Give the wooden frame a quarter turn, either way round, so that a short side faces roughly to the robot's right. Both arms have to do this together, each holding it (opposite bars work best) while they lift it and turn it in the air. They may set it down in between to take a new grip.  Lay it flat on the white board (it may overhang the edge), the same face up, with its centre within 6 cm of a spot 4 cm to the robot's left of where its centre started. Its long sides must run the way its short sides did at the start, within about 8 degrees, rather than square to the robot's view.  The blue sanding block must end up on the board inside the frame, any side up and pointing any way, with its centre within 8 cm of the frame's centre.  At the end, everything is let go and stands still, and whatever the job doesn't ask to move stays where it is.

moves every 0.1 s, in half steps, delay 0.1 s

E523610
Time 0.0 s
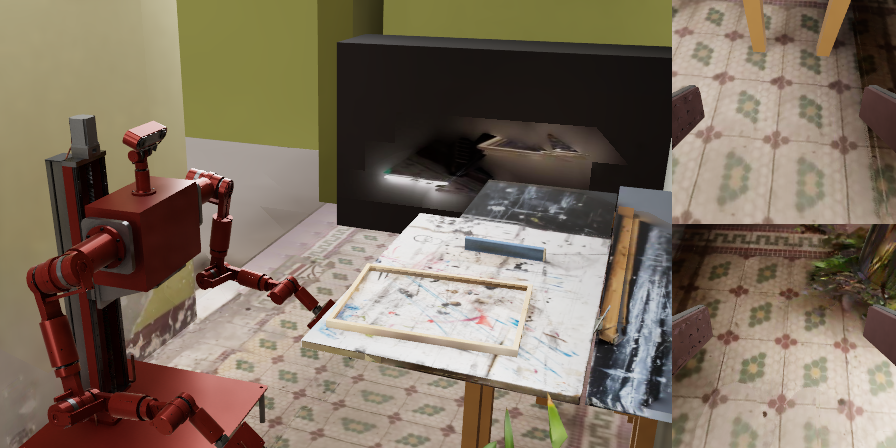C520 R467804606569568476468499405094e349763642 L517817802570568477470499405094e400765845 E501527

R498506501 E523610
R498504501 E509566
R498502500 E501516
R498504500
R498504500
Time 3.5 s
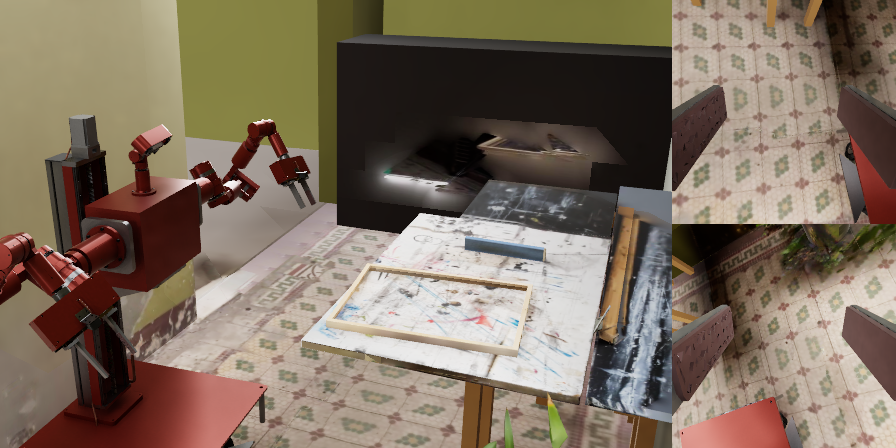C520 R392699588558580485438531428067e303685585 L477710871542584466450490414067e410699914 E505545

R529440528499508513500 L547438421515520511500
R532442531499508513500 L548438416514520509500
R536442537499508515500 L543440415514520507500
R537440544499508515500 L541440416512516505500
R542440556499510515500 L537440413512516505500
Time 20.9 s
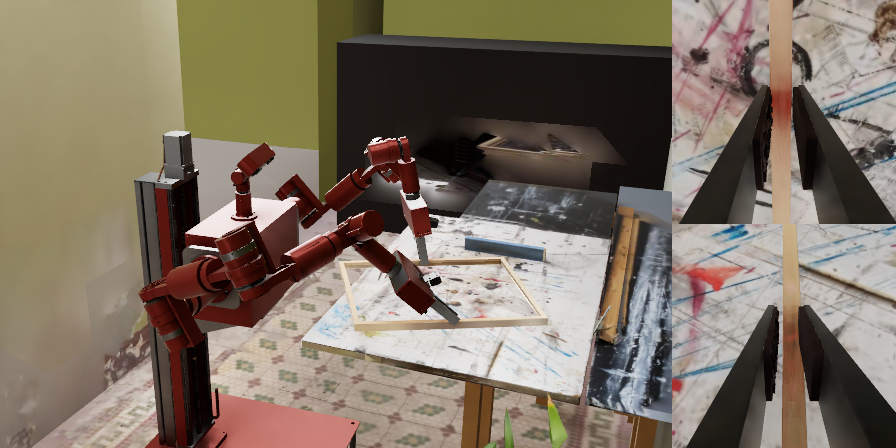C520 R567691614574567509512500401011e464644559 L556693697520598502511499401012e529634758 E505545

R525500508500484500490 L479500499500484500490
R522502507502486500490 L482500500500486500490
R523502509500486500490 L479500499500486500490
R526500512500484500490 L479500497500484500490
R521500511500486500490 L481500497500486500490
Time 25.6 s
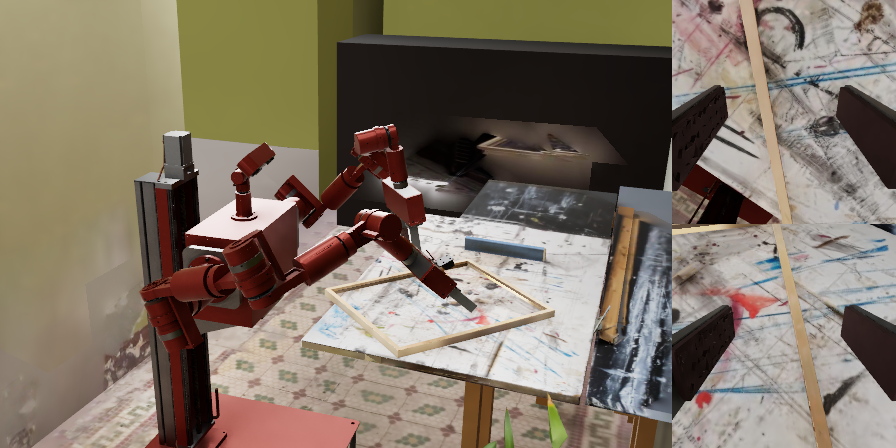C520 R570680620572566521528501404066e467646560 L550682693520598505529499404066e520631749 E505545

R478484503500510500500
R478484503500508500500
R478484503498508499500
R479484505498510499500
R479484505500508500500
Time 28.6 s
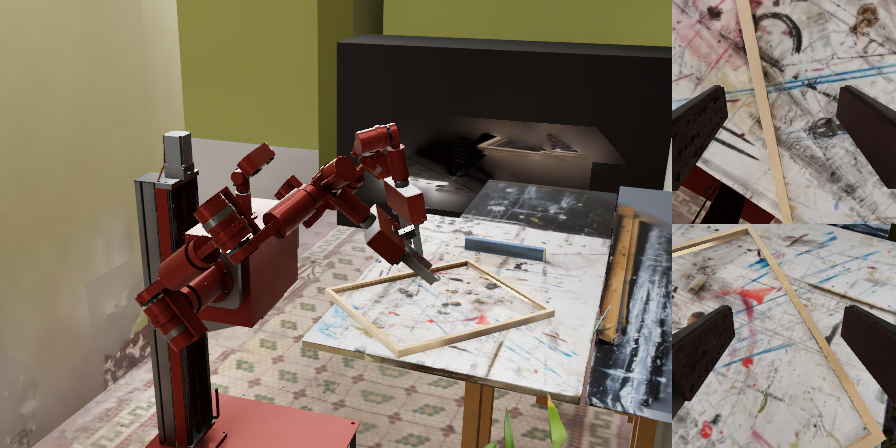C520 R553668623574567501502500400066e457629568 L550683693520598506529500404066e519631748 E505545

hold
hold
hold
hold
L502500500e500498502
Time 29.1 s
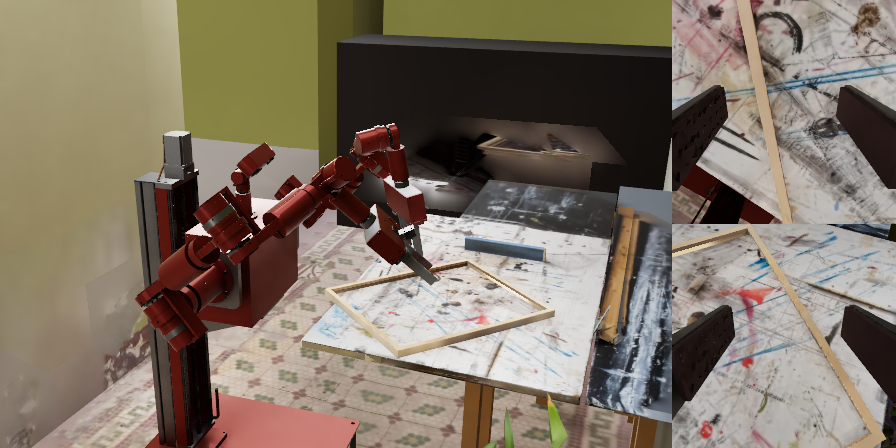C520 R553668623574567501502500400066e457629568 L550683693520598506529500404066e519631748 E505545

L503502497498504500500e503500503
L509502494497510503500e506500507
L515502492497514503500e506502507
L516506490495518503500e509502510
L521506487493522504500e511502512
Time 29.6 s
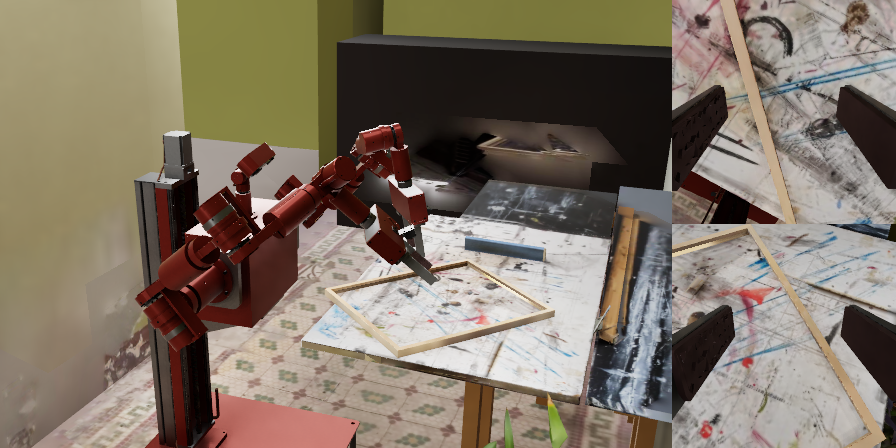C520 R553668623574567501502500400066e457629568 L553683691518598501518497402066e520631750 E505545

L525506486492524502500e513502511
L529506485492528500500e514504513
L533506484490530500500e516504515
L535506483490532500500e516506515
L539506484489534499500e516506515
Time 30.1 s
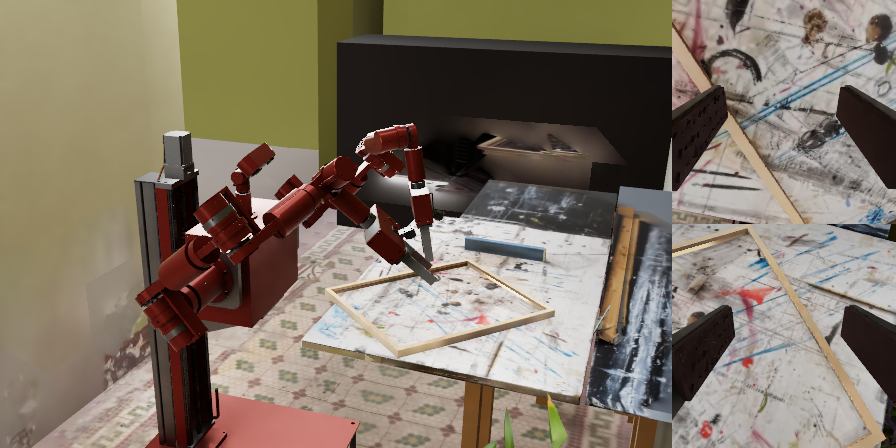C520 R553668623574567501502500400066e457629568 L561685687516598488490489401066e524632754 E505545

L543506483489534497500e516506517
L546504485488534495500e519508518
L548502486487534491500e519508520
L550502488487534489500e518506522
L555502489487534489500e517508520
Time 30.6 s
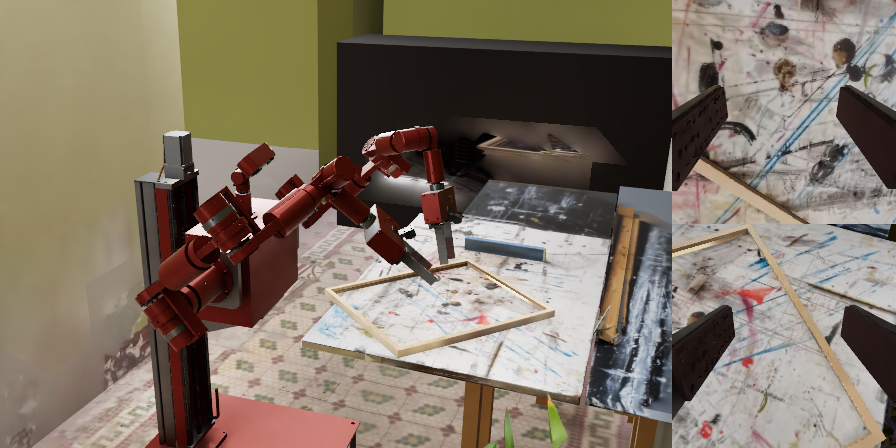C520 R553668623574567501502500400066e457629568 L573686682516594471456481412066e529634759 E505545

L555502491488532486500e516510517
L556502494490532484500e517510520
L555500499490530484500e517510520
L555500499489528482500e515510521
L556500501491526482500e515510519
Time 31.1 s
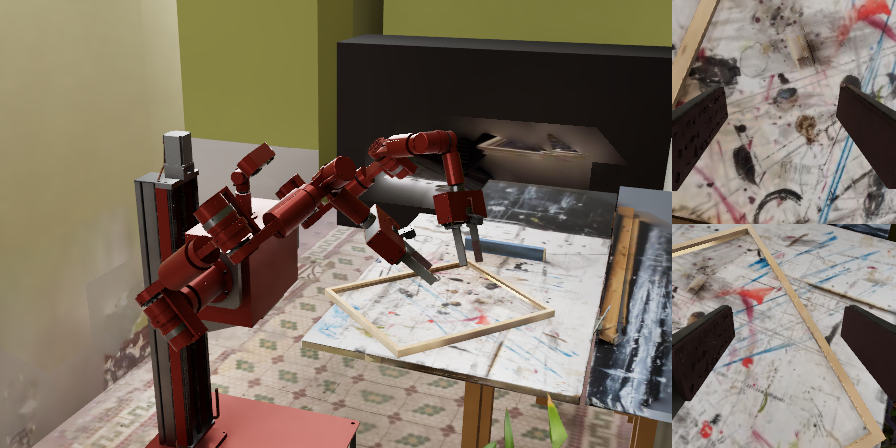C520 R553668623574567501502500400066e457629568 L588686681519588457429482432066e533636764 E505545

L555500505493522481500e514510517
L549500507493520481500e513508519
L545500507496520483500e512508516
L543500508496516484500e509508512
L539500507496512484500e507506513
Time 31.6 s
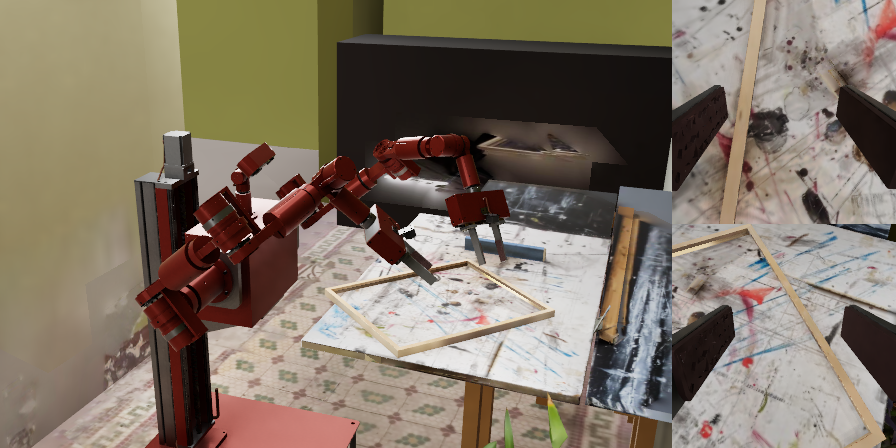C520 R553668623574567501502500400066e457629568 L601686682524582448415493449066e537639768 E505545

L533500508497512486500e507506513
L526500506498510490500e506506509
L520500505498506492500e503504505
L511500503e501500504
L504500501e500500500
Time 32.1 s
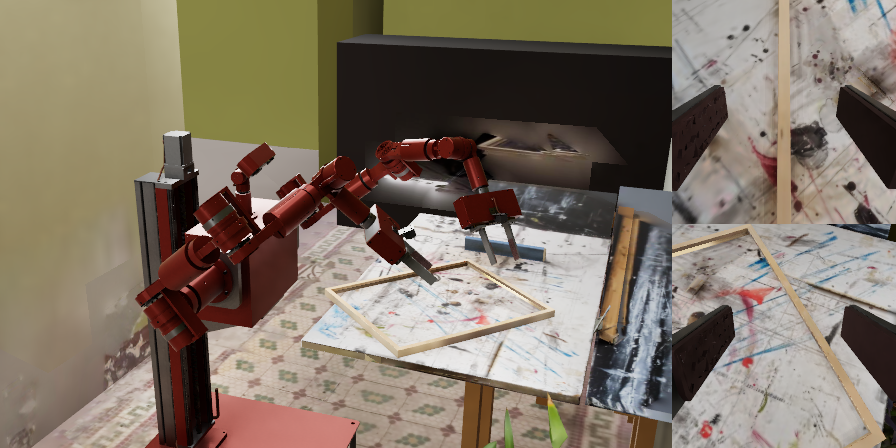C520 R553668623574567501502500400066e457629568 L607686684527579444411499455066e538640770 E505545

hold
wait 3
R498502500502504501500e503500503
R493510504507510504500e509500510
R488518509511518512500e515500521
R478526512515528519500e525500533
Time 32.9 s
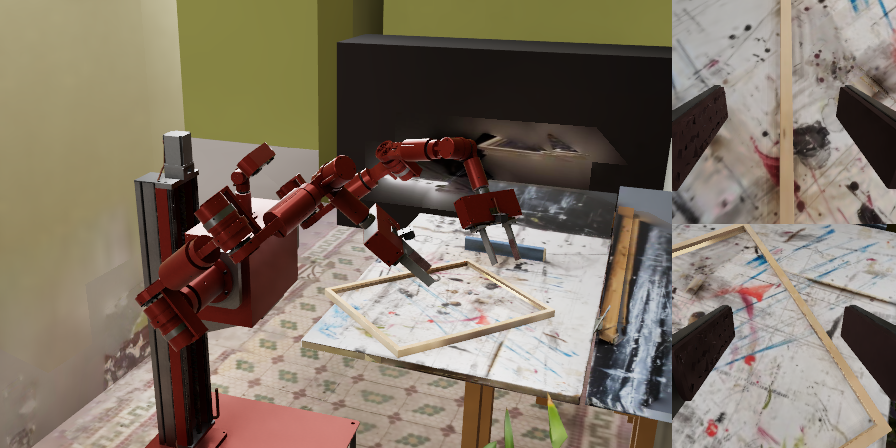C520 R551670624571570499494504400066e459629571 L607686684527579444411499455066e538640770 E505545

R467534516518536522500e528502538
R457538519520542524500e531504544
R449538521518546524500e532504548
R442538523517550527500e534506555
R434536525515552527500e533508558
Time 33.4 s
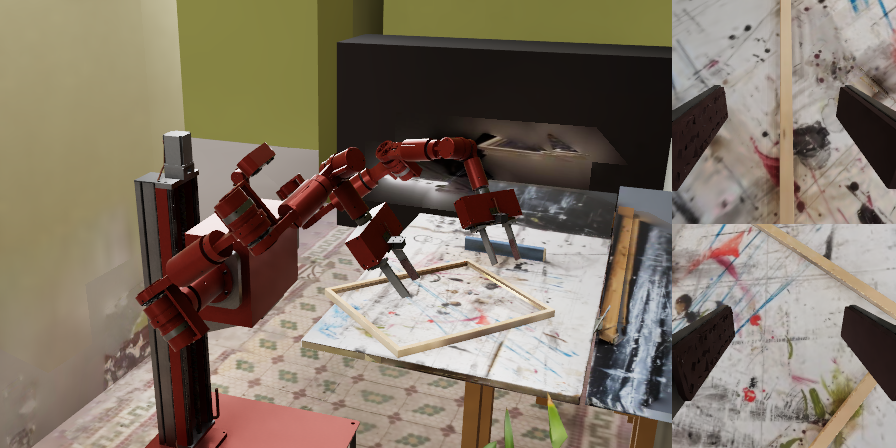C520 R539680628551585487452516414066e466630582 L608686684527579444411499455066e538640770 E505545

R428532524511552526500e531510558
R426526524506548525500e528512557
R429520522501544522500e523512552
R436516516498540519500e520512547
R446510513498532515500e515510537
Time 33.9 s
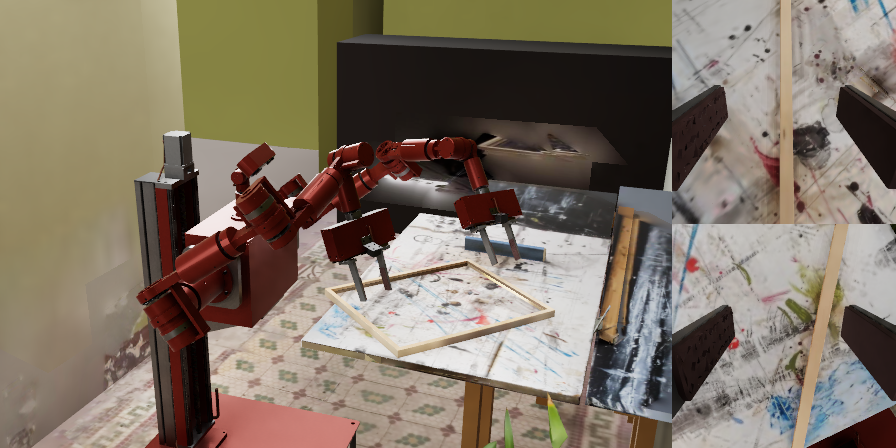C520 R520686633523594475417506445066e473632595 L608686684527579444411499455066e538640770 E505545

R457506511497524513500e509508529
R475502506498514507500e506504517
R490502502e501502504
hold
hold
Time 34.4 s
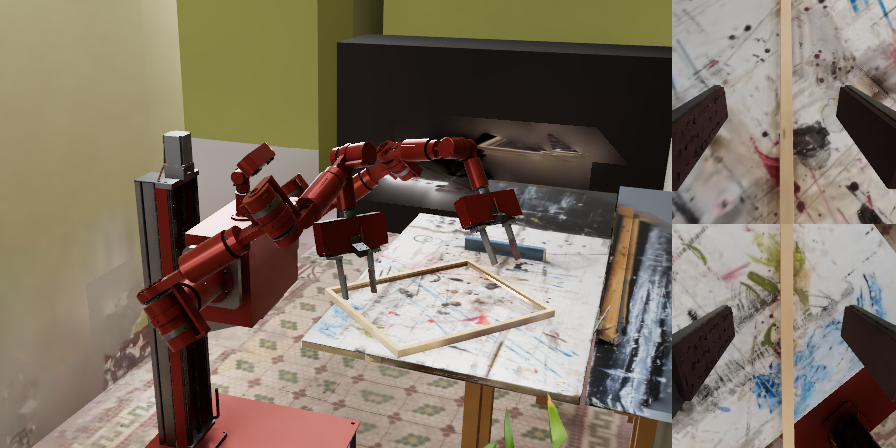C520 R514687635514595472411500455066e475634600 L608686684527579444411499455066e538640770 E505545

hold
hold
R499510496 L500510498
R499520494 L501520494
R499524494500500500472 L500524492502498500472
R501524494502500501472 L502524493502498500472
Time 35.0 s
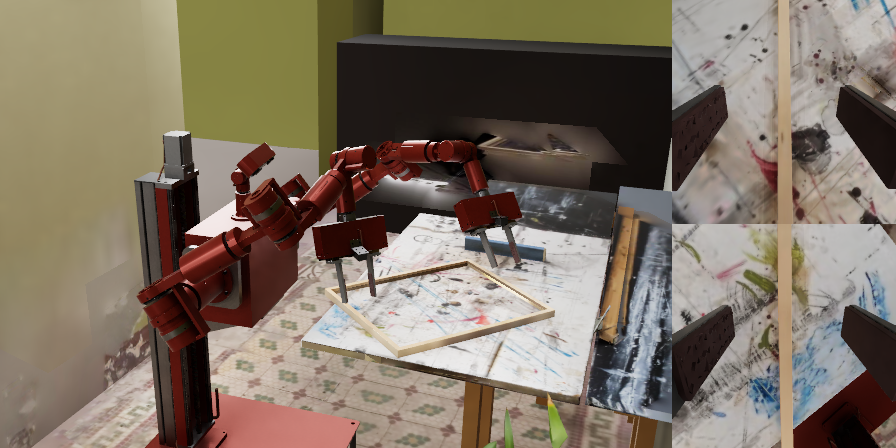C520 R514690634514595472411500455051e476635599 L608689683528578445411500455051e539640770 E505545

R501524496500500502487 L502524493500500500487
R501524496 L502526493
R503524495 L504526493
R503524495 L504524493e510518500
R501522496 L502520493
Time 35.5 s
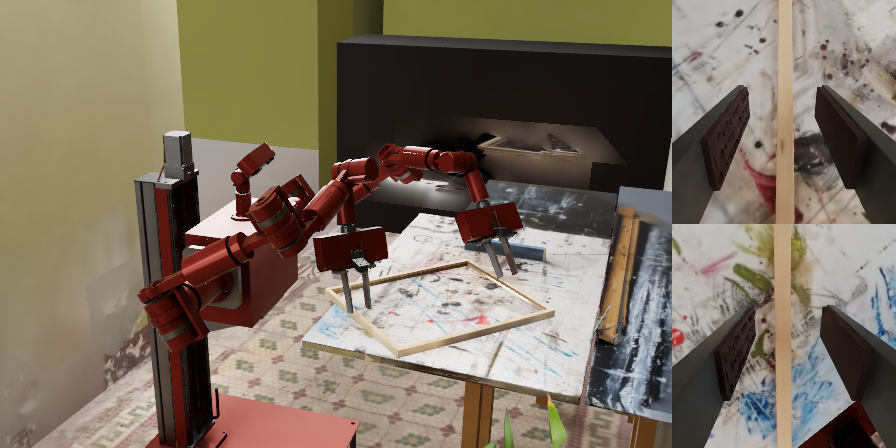C520 R514697633513595472411499454039e478638596 L609696681528579445411500455039e540642770 E505545

R501518496 L501520496
R501514498 L501516496
R501512498 L501512496
R501508498 L501508498
R500506498 L502506500
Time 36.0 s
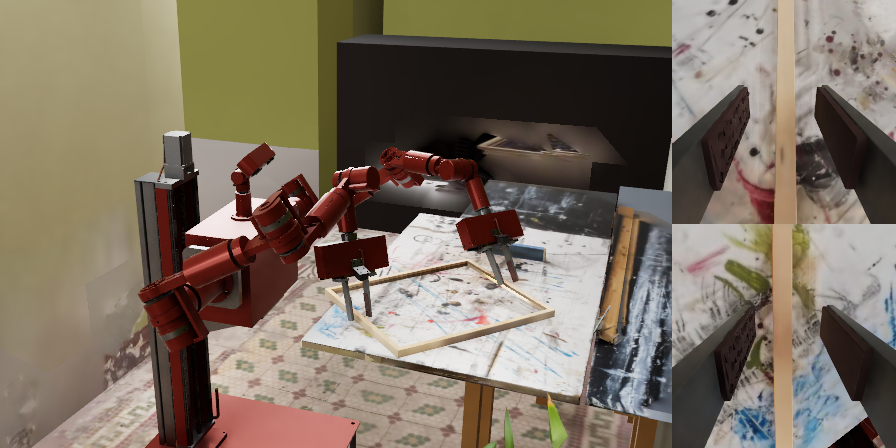C520 R515700633513595472411499454039e479640595 L609699680528578445411500455039e541645770 E505545

R500504500500500500461 L502504500500500500461
R500502500500500500461 L500502500500500500461
R500500500500500500478 L500500500500500500478
R500500498500502500490 L500500500500500500489
R500500498500502500490 L500502500500500500489
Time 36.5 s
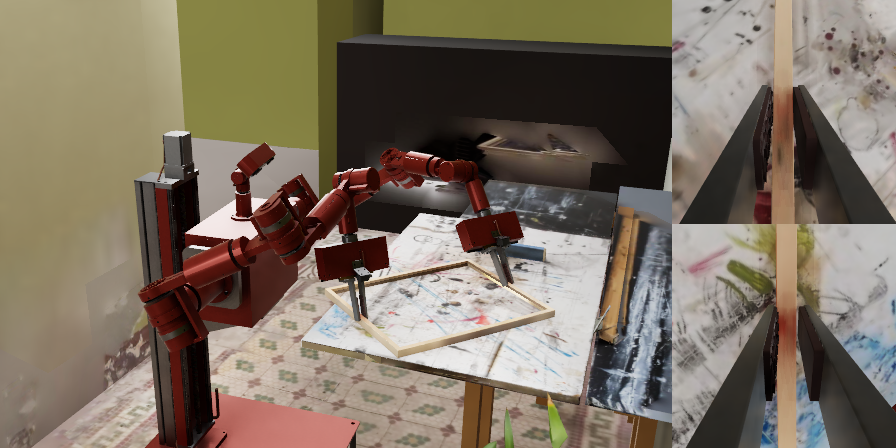C520 R515701633514595473411500454011e479640594 L609700679528579445411500455011e541645770 E505545

R498500500500500500490 L500500500500500500489
R500494500 L500492500
R500486500 L500486500
R500474498 L500476500
R500466498 L500466500
R500468500 L500468500
R500470500 L500472500
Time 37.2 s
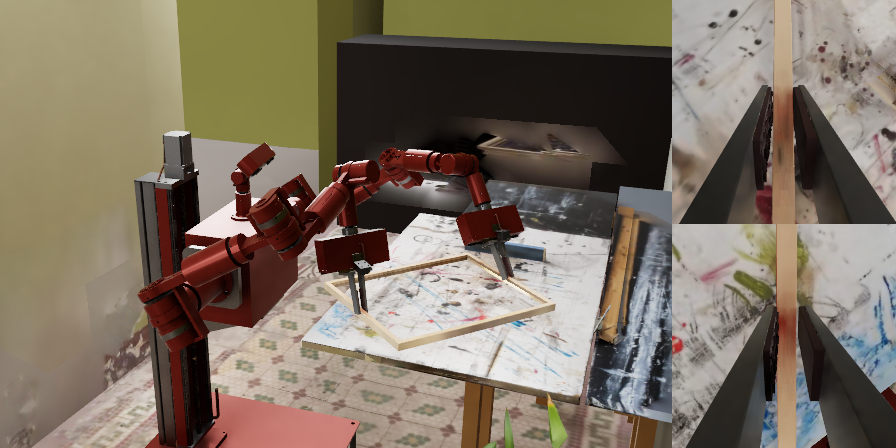C520 R515694632514595472411500454011e477638595 L608694679527579445411499455012e540644768 E505545

R500484500 L500484500
L500496500
hold
hold
R501500496500498500490 L499500504500496500490
R504500493500496500490 L497498511500494500490
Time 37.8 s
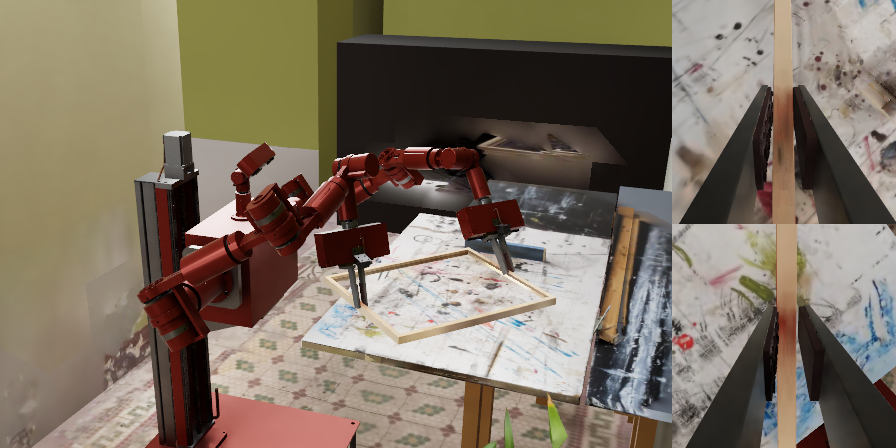C520 R515692632514595472412499453011e476636595 L608692679528579445411500455012e539643768 E505545

R511500487500492500490 L494498518500490500490
R514500482500488500490 L493498522500486500490
R516500482502486500490 L490498525500486500490
R516500482502486500490 L488500526500486500490
R515500484500488498490 L492498525500486500490
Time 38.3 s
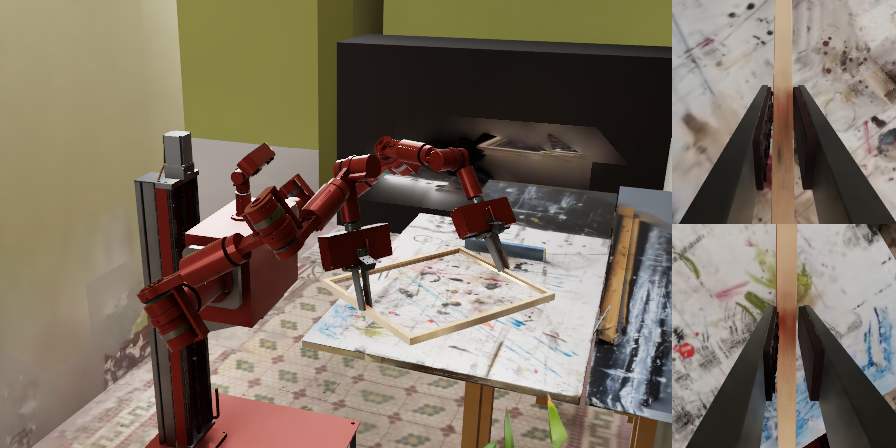C520 R519692628517595475417499444011e476637591 L606692685534579449417500445012e536636775 E505545

R517500484500488498490 L489498523500488500490
R518500483500486500490 L487498524500486500490
R517500484500488500490 L487498522500486500490
R517500486500488500490 L487498522500486500490
R519502485500486500490 L485498522498486500490
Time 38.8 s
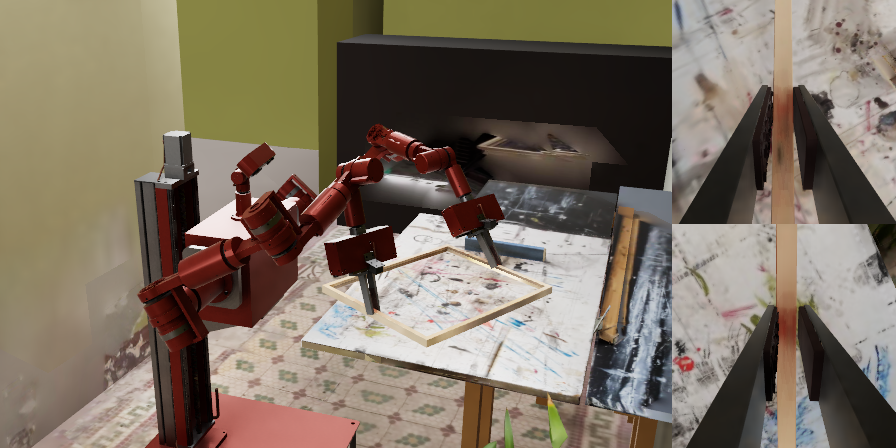C520 R523692624520595477425500434011e475638587 L602692691540579454424500435012e531628780 E505545

R519502485500486500490 L487498522498486500490
R521500485500486500490 L487498522500486500490
R521500486500486500490 L482498521500486500490
R519500487500486500490 L484500518500486500490
R521500486500486500490 L484498520500486500490
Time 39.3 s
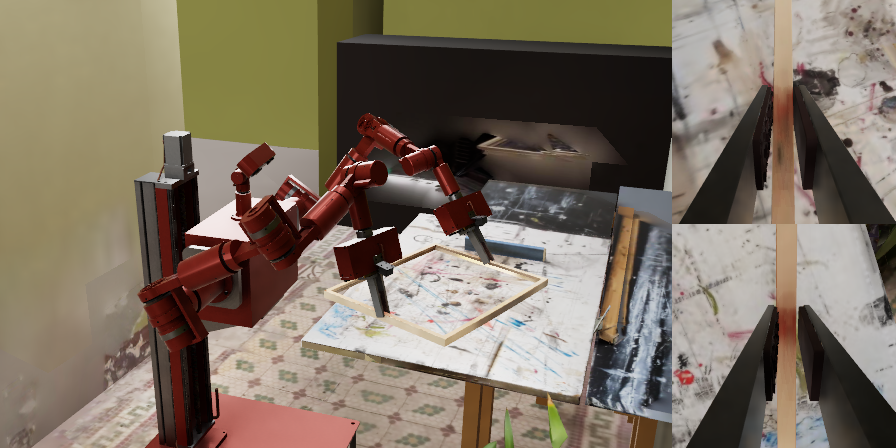C520 R528692620523595479434500425011e475639584 L598692697545579459433500426012e523621782 E505545

R523500486500484500490 L482498521498484500490
R522502488500486500490 L482500519500486500490
R522502488500486500490 L482500517500486500490
R524500488500486500490 L480498517498484500490
R522500490500486500490 L482498517498486500490
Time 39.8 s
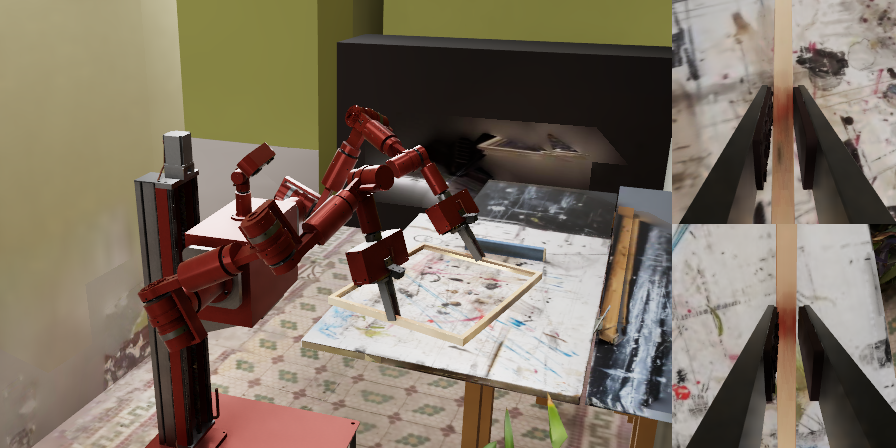C520 R534692616526595482445499417011e475640581 L594692702550579465444500417012e515615780 E505545

R524500490502486500490 L482500517500486500490
R526500489500484500490 L479500515500484500490
R522500490500486500490 L479500515500486500490
R521504493500488500490 L481502515500488500490
R523508494500488500490 L481506513500488500490
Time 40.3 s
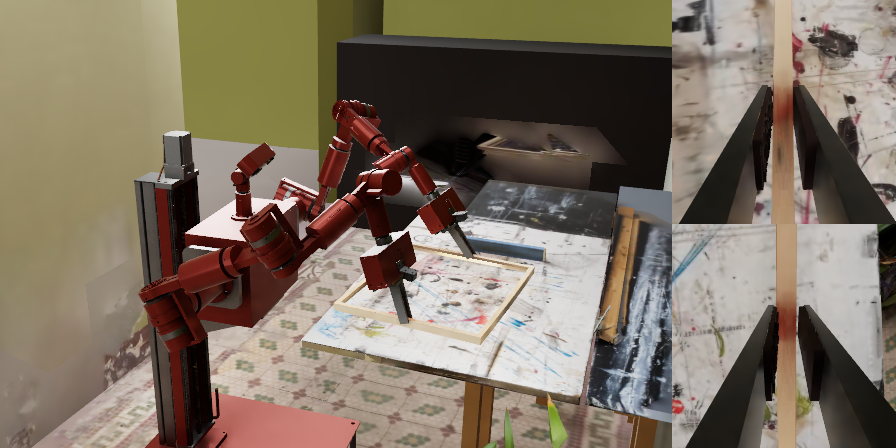C520 R540692614528595486455500411011e476642580 L589692706555579472454500411012e506610777 E505545

R521508495500488500490 L482508511498488500490
R516504496500492500490 L487504507498492500490
R512506497500492500490 L489506507500492500490
R514510497500492500490 L489510507500492500490
R514510497500494500490 L489510505500492500490
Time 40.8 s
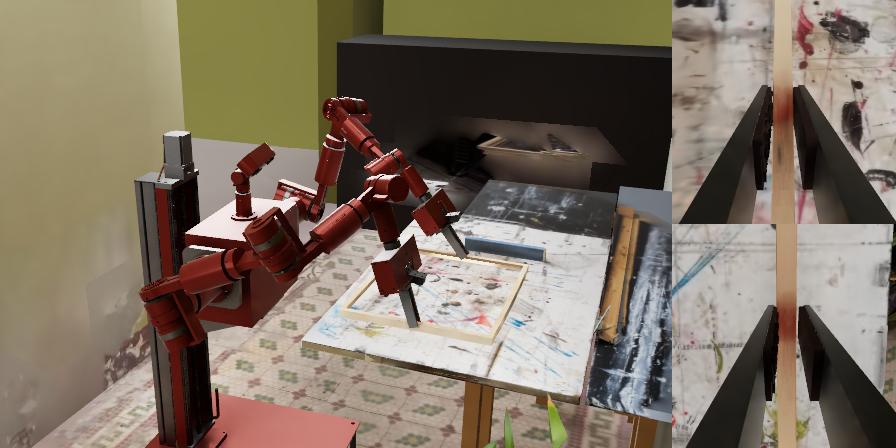C520 R545694613528595488463500407011e477643580 L585694709557579476461500408012e500608774 E505545

R512510497500494500490 L491508504500494500490
R510508498500494500490 L493508504498494500490
R506506501 L495506503
R506506501500496498490 L494506501
R506508499 L494508501500496502490
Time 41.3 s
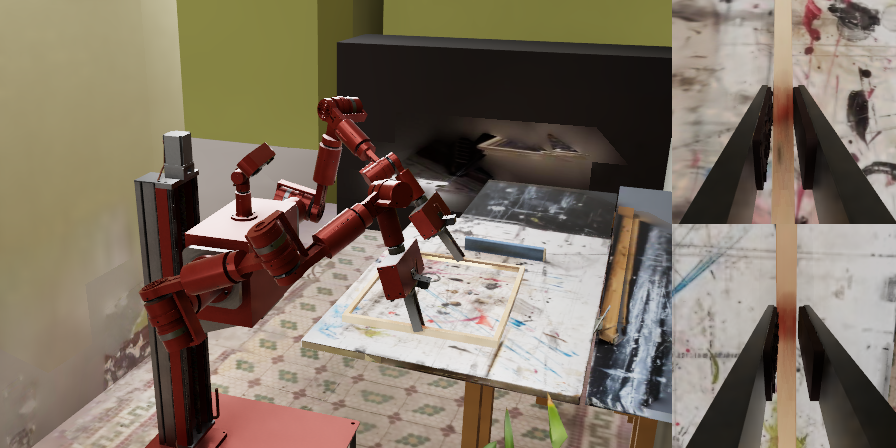C520 R547696612529595489466500406011e477645579 L583695710558579478465500406012e496608771 E505545

R506508499500498500490 L496508501
R506506501 L496510501
R504506501500496500490 L496508501498496500490
R504508499 L497506503
R504506499 L497506503
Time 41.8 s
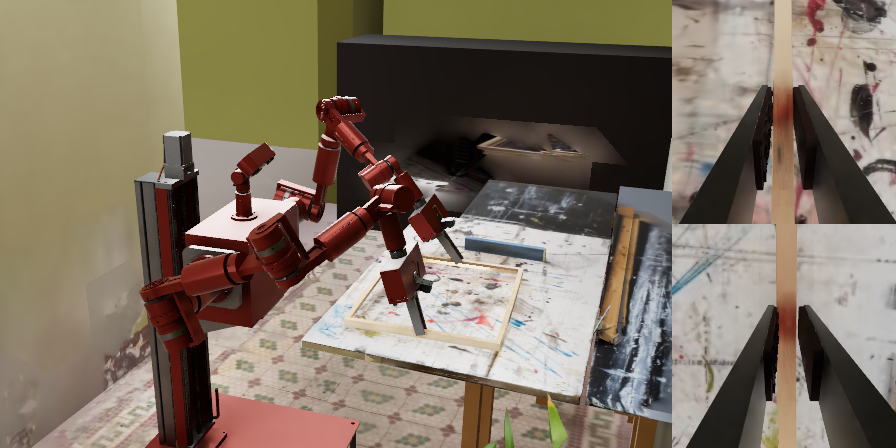C520 R548698612529595490468500405011e478646579 L583697710558579480467500406012e496608769 E505545

R502504500 L498506500
R502506500 L498508499
R502508501 L498508499
R500508502 L500508500
R500506500 L500508500
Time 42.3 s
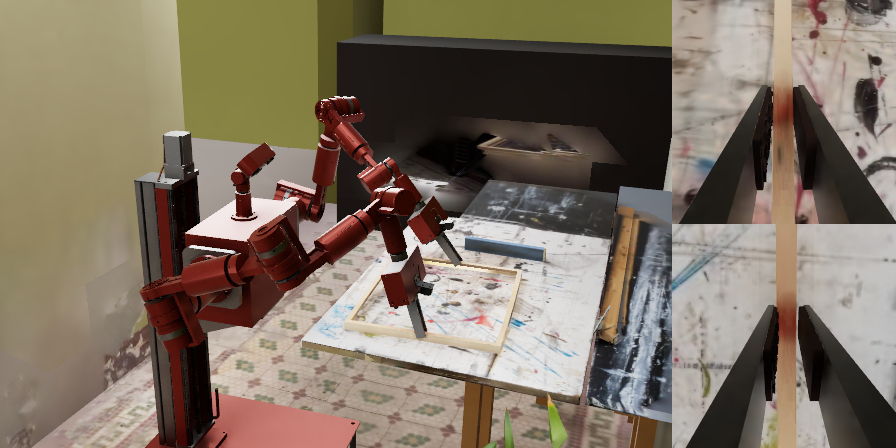C520 R548700612529595490468500405011e478647578 L582699710558579480467500406012e495608768 E505545

R502506500 L498508500
R502508500 L500508500
R502504500 L500504498
hold
hold
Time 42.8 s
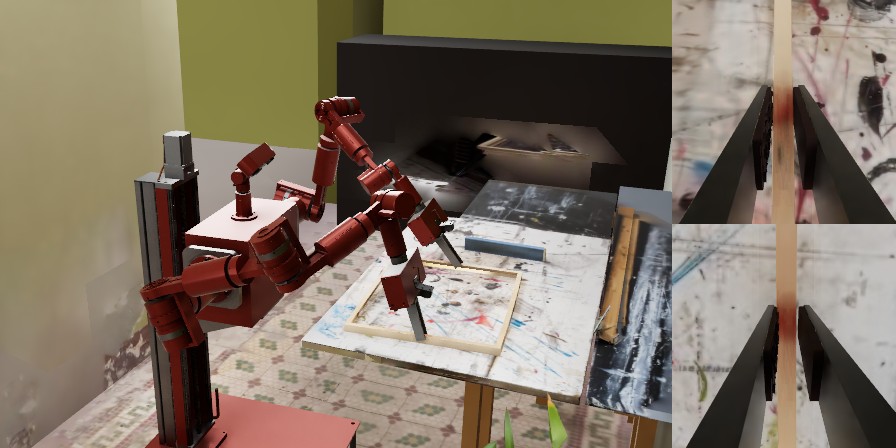C520 R548701612529595490468500405011e478647578 L582700710558579480467500406012e495608767 E505545

hold
R500500502500498500527 L500500500500498500527
R500500500500498500527 L500500500500498500527
R500502500500498500516 L498502500500500500516
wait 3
R498486500 L496486501
R496472501 L491472504
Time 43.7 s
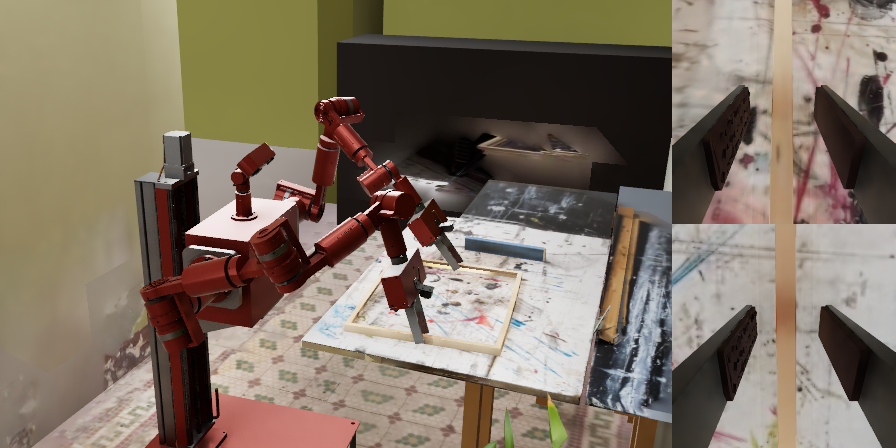C520 R548700611529595490468500405037e478646578 L582700711558579481468500405038e495608769 E505545

R490450500500500500533 L489450507500500500533
R485434499500500500533 L488434509500502500533
R471430484500500498517 L514430521500502502517
R457430469 L541432531501502504500
R444432456 L558436542
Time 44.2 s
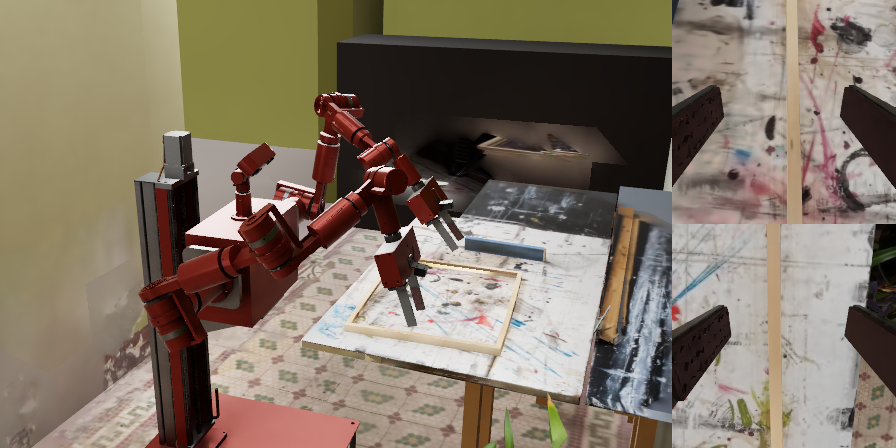C520 R542684608529595490468500405070e472639577 L584682716557580481467500406071e497607779 E505545

R434436448 L566440550501502504500
R433440444 L568444551501502506500
R433444446 L570446549
R449458459 L550462537501502504500
R466470471 L535472526
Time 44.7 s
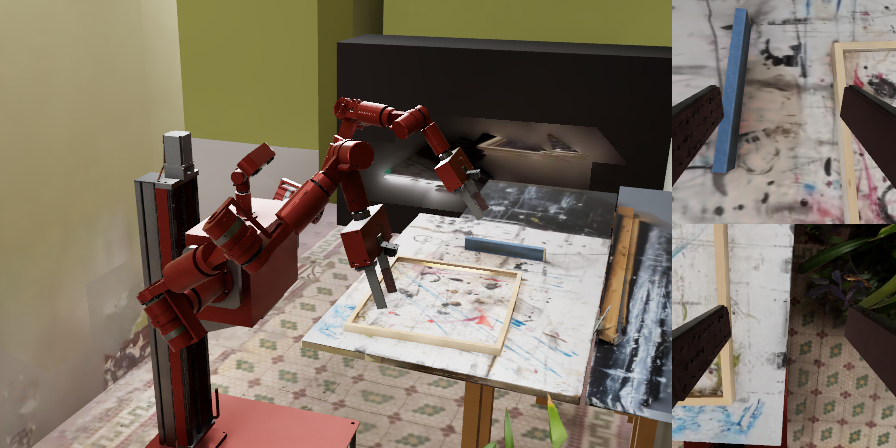C520 R525668595530595490467500405070e462633568 L602667728554582480465500406071e509611787 E505545

R485484487 L517488512
R495496497
R500500500
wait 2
L500506500500502502500e511506503
L502524501503506505500e532520515
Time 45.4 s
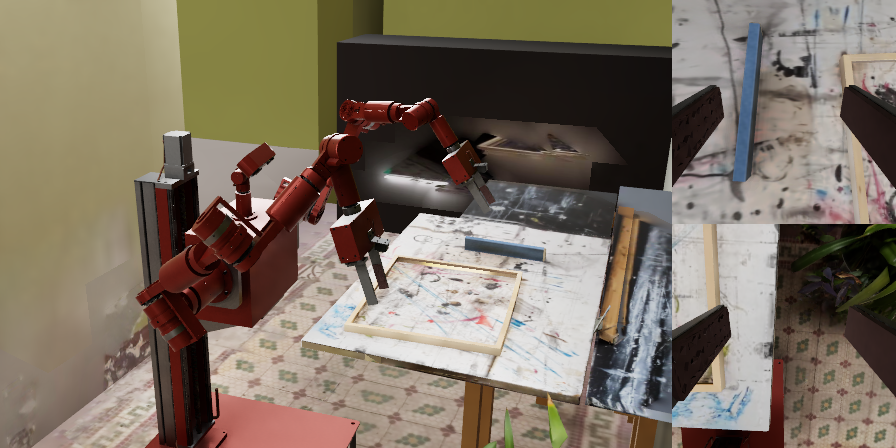C520 R523667593529595490468500405070e459631566 L604666729553582480464500407071e515615789 E505545

L507542504504508509500e554536528
L514550513504508509500e567552539
L523552525504508507500e572564548
L530548538501504504500e566572552
L531538542499500502500e555570548
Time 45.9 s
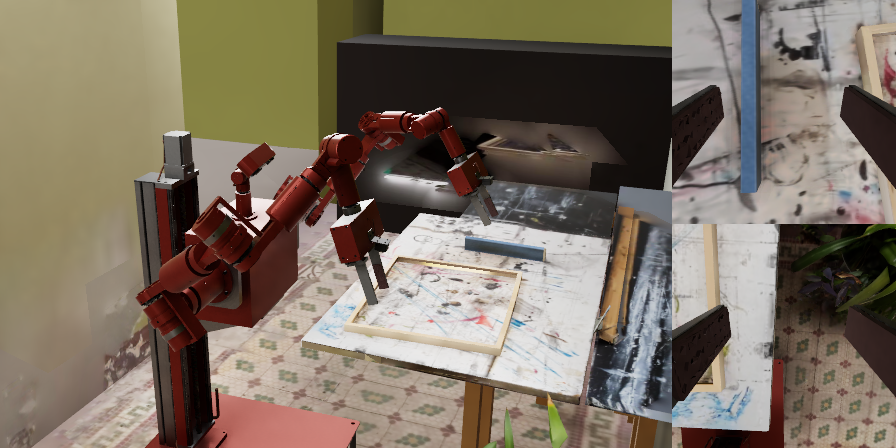C520 R523667593529595490468500405070e459631566 L609678734547586479458501409071e528626797 E505545

L528530540499496502500e542558537
L519518528e524536521
L507508513e508514508
hold
hold
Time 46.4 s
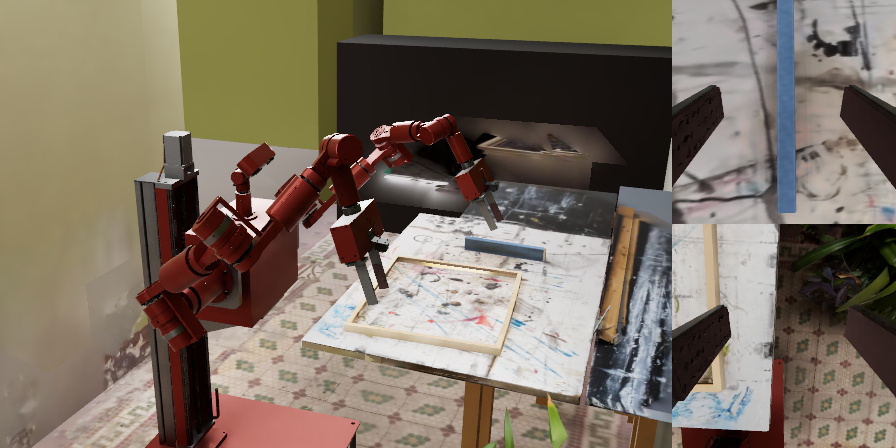C520 R523667593529595490468500405070e459631566 L613682741546587479460500408071e536636804 E505545

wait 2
L505510497
L509522494
L505516495
L505516495500498500472
L509522494500498500472
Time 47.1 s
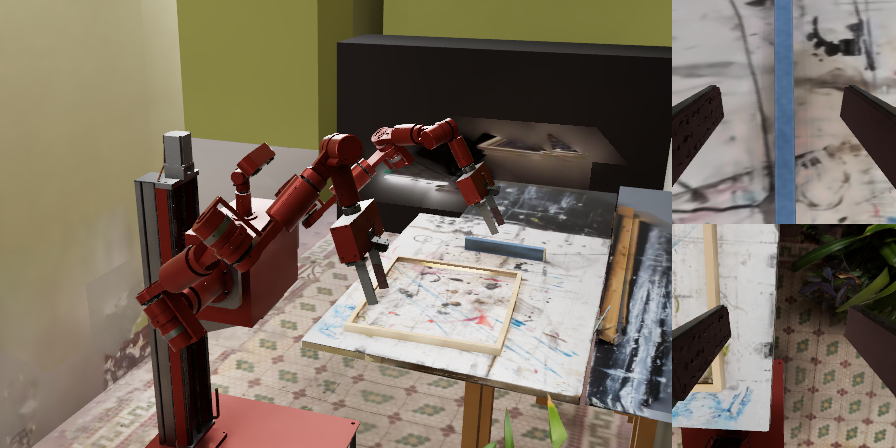C520 R523667593529595490468500405070e459631566 L614686739546586479460499408056e537638804 E505545

L507516496500500500487
L508516498
L510522498
L507518496
L507518496
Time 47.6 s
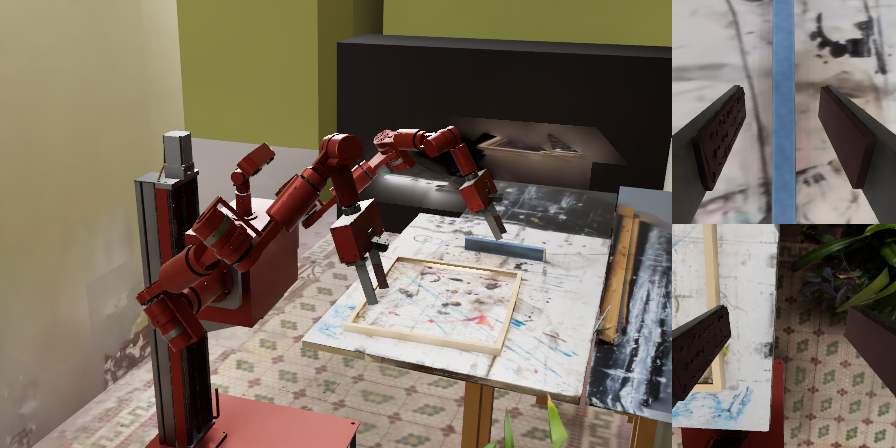C520 R523667593529595490468500405070e459631566 L616691738546586480460500408043e538640803 E505545

L509524496
L506516499
L506514499
L507518496
L507518496
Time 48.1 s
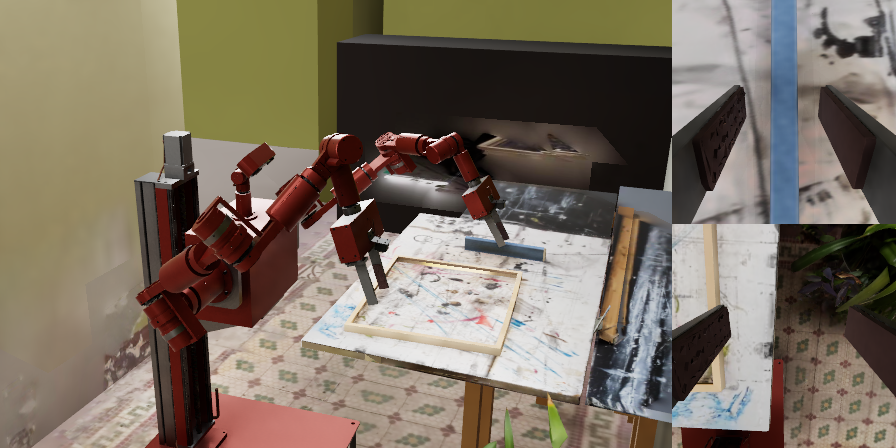C520 R523667593529595490468500405070e459631566 L618695738546586480460500408043e540642803 E505545

L506514499
L504510499
L503506497
L502502500500500500460
L500502500500500500460
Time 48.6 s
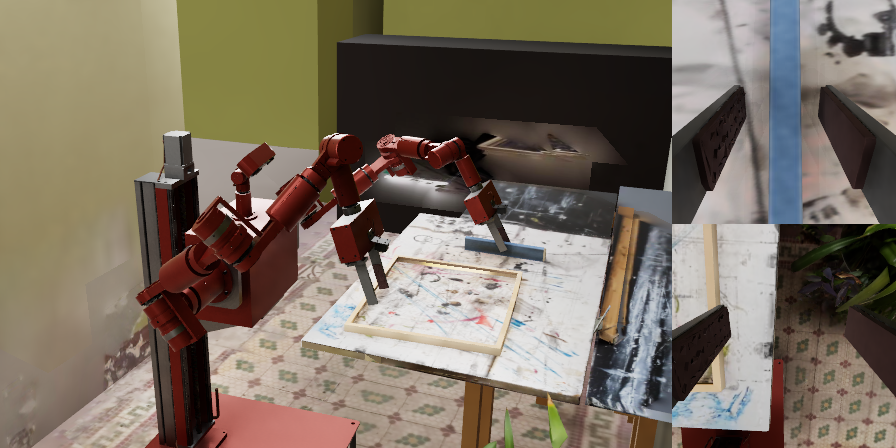C520 R523667593529595490468500405070e459631566 L619698737546586480460499408026e540643803 E505545

L500502500500500500474
L500500500500500500484
L500500500500500500484
L500500500500500500484
L500492500
L500484500
L500466500
